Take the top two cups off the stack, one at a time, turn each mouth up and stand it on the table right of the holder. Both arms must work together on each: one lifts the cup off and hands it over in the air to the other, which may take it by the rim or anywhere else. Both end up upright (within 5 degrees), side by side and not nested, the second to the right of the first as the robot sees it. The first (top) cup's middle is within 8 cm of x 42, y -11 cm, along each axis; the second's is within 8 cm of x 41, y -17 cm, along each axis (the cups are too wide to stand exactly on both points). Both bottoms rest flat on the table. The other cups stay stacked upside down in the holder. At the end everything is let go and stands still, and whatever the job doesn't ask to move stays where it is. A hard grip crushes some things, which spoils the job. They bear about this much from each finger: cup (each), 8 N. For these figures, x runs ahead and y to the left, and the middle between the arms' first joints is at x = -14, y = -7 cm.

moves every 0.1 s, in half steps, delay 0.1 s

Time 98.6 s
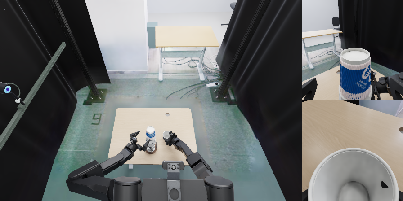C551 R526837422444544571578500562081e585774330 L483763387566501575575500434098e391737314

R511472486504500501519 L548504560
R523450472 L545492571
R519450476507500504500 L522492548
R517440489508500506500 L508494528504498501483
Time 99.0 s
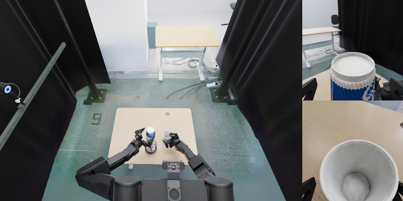C551 R530836416445546569578499563099e589776325 L493764396566500575575498434098e397743320

R509432492506500506500 L500496517503500503483
R504422487508500509500 L500494520503498503490
R513442485506500506500 L503488520
R511454489506500503500 L506488514
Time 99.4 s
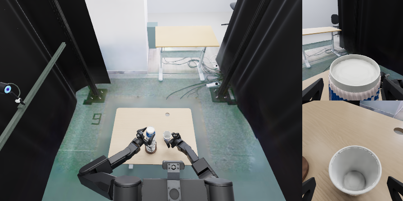C551 R532828413444546569578500563099e595777319 L494765397567501575575498433080e399744322

R506454494507500504500 L498488513504500501480
R503458494506500506500 L497490511504500501480
R506464494 L496490513504500501489
R507468496 L496490510
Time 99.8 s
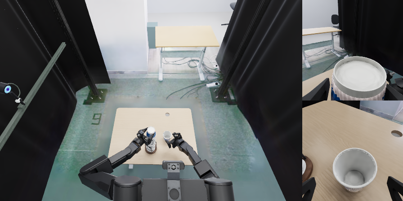C551 R533824412444545570578499563099e597778315 L494765398567501575575498433064e399744323

R506466497 L496490510
R504468496 L496492507
R506470497 L497494506
R504476499 L497496506
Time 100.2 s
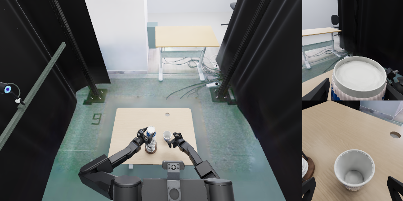C551 R533821411444544570577499563099e599778314 L494764399567501575575499433064e399744323

R504480499 L497496503
R503482500 L497498503
R503482500
R503482500
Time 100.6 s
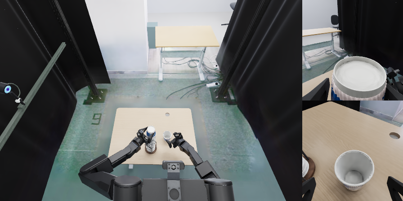C551 R534821411444544570577499563099e599778313 L494764399567501574574499433064e399744323

R503482500
R503488500
R500494500
hold
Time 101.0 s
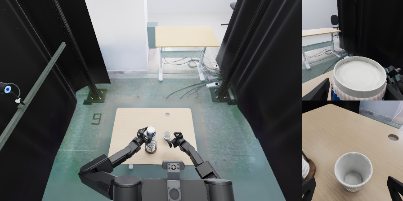C551 R534819411443543570578499563099e600778313 L494764399567500574574499433064e399744323

hold
hold
L500498500500500500495
L500496500500500500509
L501468499
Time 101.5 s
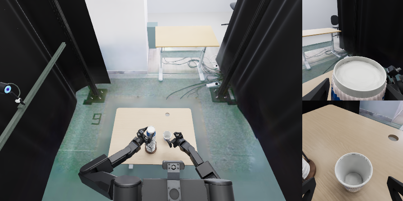C551 R534818411443542571578500563099e600778313 L494764399567500574574499433064e399743324

L501438499
L501432496
L500420494
L502426490
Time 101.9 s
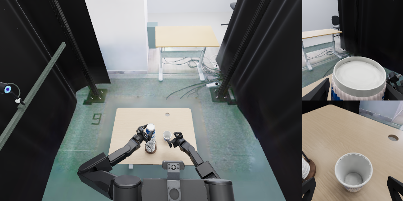C551 R534818411443542571578500563099e600778313 L494755401566502575575500434064e398740325

L502414490
L502436490
R503494497 L503442489e493494496
R503490494 L502444490e494494497
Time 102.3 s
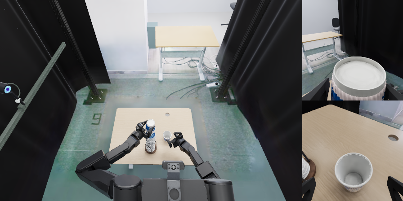C551 R534818411443542570578500563099e600778312 L494743401566502575575501434064e396736326

R509474489 L502450490522500520500
R516462485 L504474487545502548500
R520442478 L503502489550502566500
R521430473 L500512489559502574500
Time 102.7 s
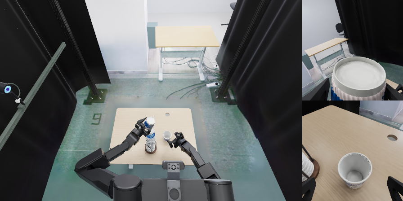C551 R536813407444544570578501562099e603778309 L494735401565498576569542441064e395732327

R513446482 L499512493535502547500
R510444482 L494512497529500541500
R514440477 L494512500545498557500e494488500
R516436476 L491510503539496551500e494488500
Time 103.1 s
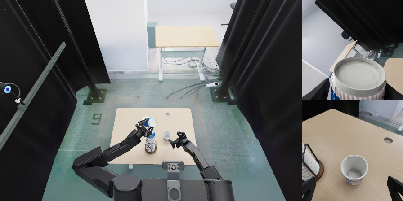C551 R539802403443544570578501563099e607777304 L495735399567499574542582462064e394727329

R517434478 L490510504542496551500
R514430475 L491506503550498560500
R514436475 L491510503538498550500
R516432479 L490510501534498543500
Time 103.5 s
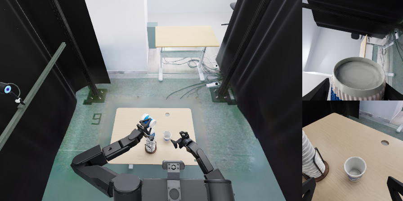C551 R542790398443543570578500563099e612776299 L495735399567499574508600494064e394724331

R516432476 L492508500539498546500
R514436477 L490508501529496538500
R512434477 L507510501520498528500
R513432476 L523508497520500526500
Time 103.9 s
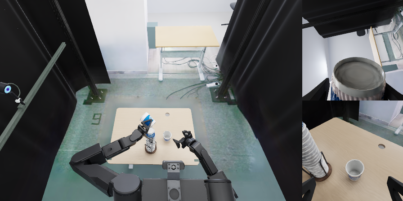C551 R545779394443543570578501562099e615774297 L494736400566500575478596519064e394721333

R510438482 L528506495513500516500
R510440485 L558508491514504514500
R509440483 L574516492520504520500
R510442487e503496503 L574514489513506513500e546532544
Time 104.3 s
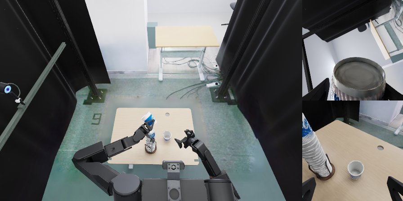C551 R547769389443544570578502562099e617773296 L501738401564500577463587531064e398722338

R507440490e503498509 L571516489513504516500e549532541
R504440493 L569522494517502520500
R500444494 L569520488511504514500
R501440501507500499500 L569526491513504516500
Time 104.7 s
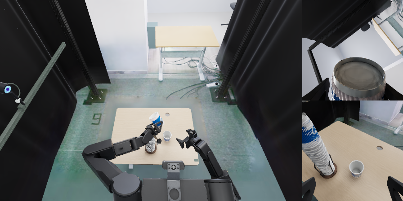C551 R548760386443544570578502562099e618773296 L514741400566500575453578541064e408727347

R504442501 L565528498520502523500
R503446503506500500500 L561530496511502517500
R500444506507500499500 L564530493514504517500
R496448507 L558536499521500524500
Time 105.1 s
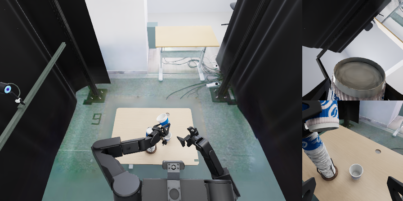C551 R549753386444545570579502562099e618772300 L524745401565499576442563551064e418729355

R494454508507500501500 L548532498511502517500
R490462510 L545528492511504517500
R489470511 L535528499518500521500
R486464514 L538528496514502517500
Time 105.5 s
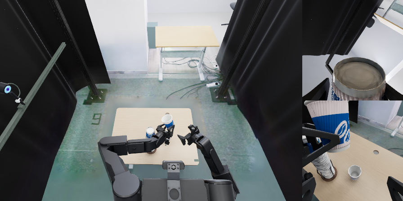C551 R549747387445544571579500561099e618771304 L531750402565500576432546558064e426729360

R483472514 L537524492513502516500
R483480514 L524520496514500517500
R483484514 L526520495511502517500
R486488514 L521516493508502511500
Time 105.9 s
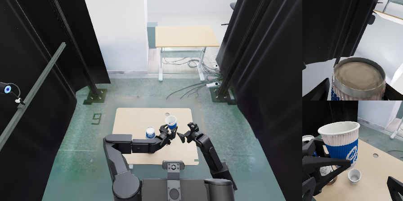C551 R547743388444543571579500562099e616771308 L536753401565500576428532562064e433728364

R489492514 L520514495510502513500
R489494514 L518514496513502516500
R487494515 L520514495514502517500
R491498517 L517512494510502513500
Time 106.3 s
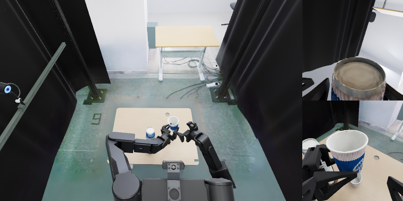C551 R545741389444542571578500562099e615771310 L538755402565499576426518564064e438726367

R493500515 L516514493514502520500
R494504517 L511510494524502527500
R496502516 L514506492514504517500
R496502516 L511508492
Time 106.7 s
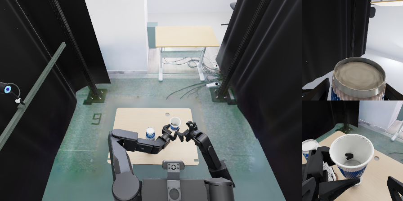C551 R545741390443542571578500562099e614771311 L540756402566499575425500566064e442723369

R496502513 L507508493
R497504514 L504508493
R496502513 L506508492
R497502511 L506508492
R497502508 L506508492
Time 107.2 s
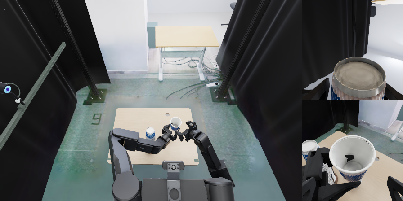C551 R544741391444542571578500562099e614771312 L540756401566499575425500566064e443722370

R500502506 L503506494
L501504496
L501504499
hold
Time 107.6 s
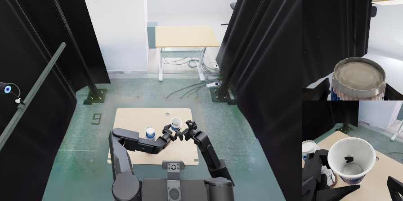C551 R544741391444542571579500562099e613771313 L541756401566499575425500566064e444722370

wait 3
R489512514
R479522527
R480522522
R486518520
R489514520
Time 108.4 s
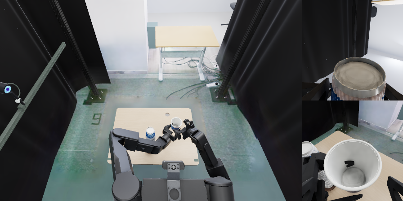C551 R541745395444542571579500562099e611772315 L541756401566499575425500566064e444722370

R486514520
R489512514
R491508511
R493506510
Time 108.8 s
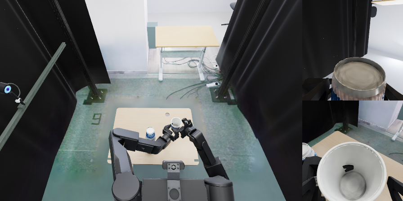C551 R539747399444542571579500562099e609772317 L541756401566499575425500566064e444722370

R493506510500498500491
R493508510499500499491
R494510511499500499495
R496508507500500500481
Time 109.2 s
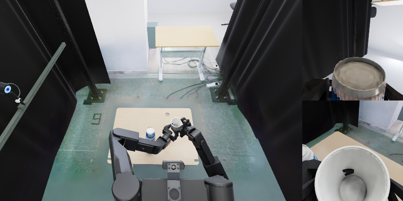C551 R537747400444542571578500562090e608772318 L540756401566500575425500566064e444722370

R500508503499500499481
R500508500499500499489 L500496497
R500506500
R500506500
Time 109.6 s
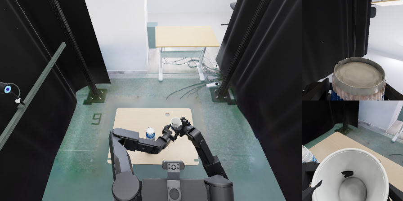C551 R537748401444542571578499562072e608772318 L540757401566500575425499566064e444722370

R500506500
R500506500
R500504500
R500504500
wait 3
R501502499499500501495
R501502499499500501495
R503502500500500500495 L499500501500500500536
R501500501500500500509 L497500500500500500536
L482498481500498500524
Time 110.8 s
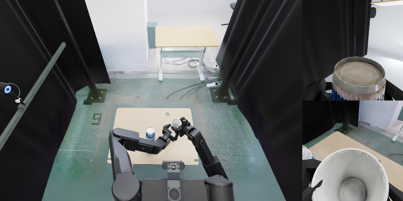C551 R537748401444542571578500562071e608772319 L540757401566500575425499566093e443722369

R500496497 L468500464500500500506
R501498499 L458502443
L451504439
R508506509 L454508439
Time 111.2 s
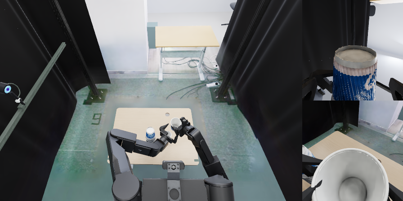C551 R537748401444543571578500562072e608772318 L533755395565498576424499565098e438722368

R517514520 L457510439
R532534536 L462510450
R545546548 L469508457
R546546547497506497500 L475508466
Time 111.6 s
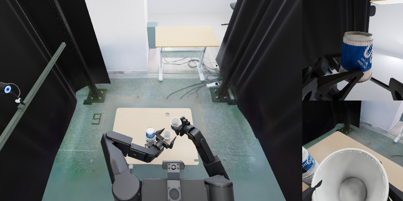C551 R539754406442542570577500564072e610771318 L527755386566498575425499566098e433723365

R545548546499506499500 L478508472
R541544547 L479510473
R548554549 L478510474
R539538537 L483508480
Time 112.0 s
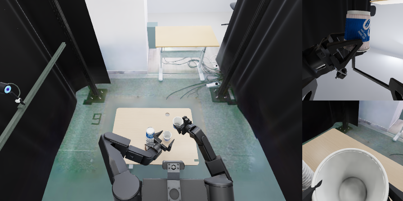C551 R545764413442542570577500564072e612769317 L524755382566498575425499566098e430724364

R531540529 L483508483
R524548527 L485506481
R528568529 L483508480e482516484
R525554520 L487508484e483518486
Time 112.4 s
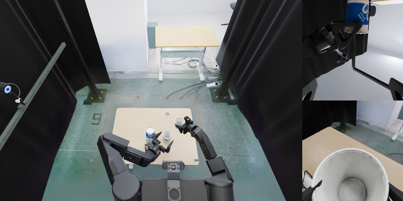C551 R549773419443541571578500563072e613769318 L522755380567497575425498567098e428725363

R517556509 L485512487494498500500
R511562506 L487504490
R510580504 L489502489
R508566500494500497500 L490504490
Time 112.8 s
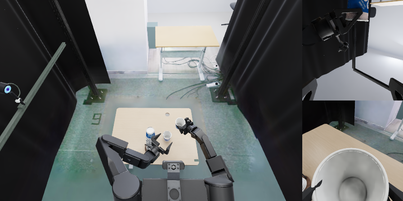C551 R552783422444540572578498562072e613769318 L520756378566499575425499566098e427726361

R504568496493500499500 L492504491
R501570499 L490504493
R500588494 L492504491
R497568491 L492506494
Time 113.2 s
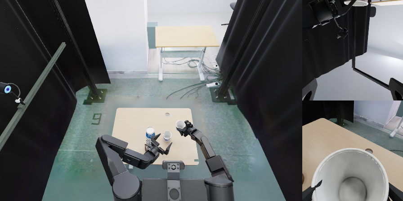C551 R553795422444541572579498562072e613769318 L520756378566499575425500566098e426727361

R494566491 L494506494e489514489
R496566496 L493506496e487514487
R494578494 L490510498
R496580496 L492506500
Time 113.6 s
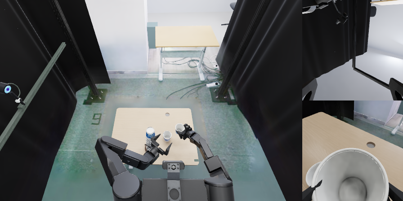C551 R553808421444542571578499562072e610770318 L519756377566499575425499566098e425728360

R496578499 L496504499
R496560499
R499552504
R498544510
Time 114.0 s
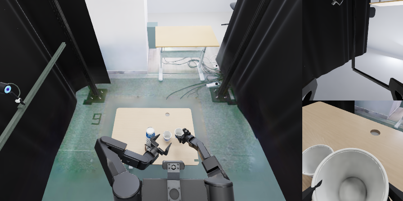C551 R553821420444543571578500562072e607771320 L519757377566500575425500566098e425728360

R496538507
R494536503
R494528506
R496528507 Le494510491
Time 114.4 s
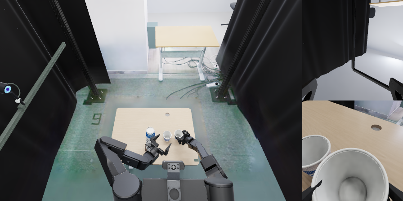C551 R553830420444543571579500562072e605771323 L519757377566500575425500566098e424728359

R494514506 Le494510491
R494510506
R493506507
R493510507
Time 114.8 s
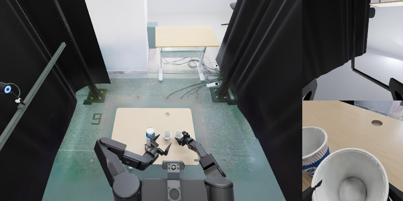C551 R554834420445544571579500562072e603771325 L519757377566500575425500566098e424729358

R491508506
R493508507
R493512504
R496514501
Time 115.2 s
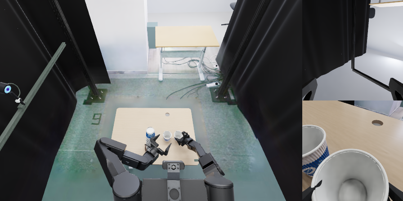C551 R553835421444542571579500562072e601770327 L519757377566500575425500566098e424729358

R497514497
R497514494
R497512494
R496510493
